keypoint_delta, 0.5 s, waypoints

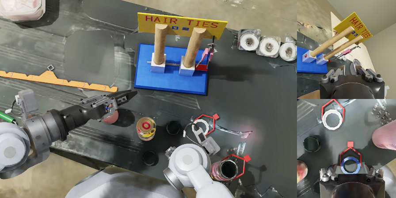R 99 1125 46, 3 100 3, 64 0 -77, 76. L -43 815 199, 82 34 45, 50 -81 -29, 29. Camera 1134, 0 98 22, 100 0 0

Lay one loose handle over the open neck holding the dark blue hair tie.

R499499499503500499498501506 L500500500502497498498505501
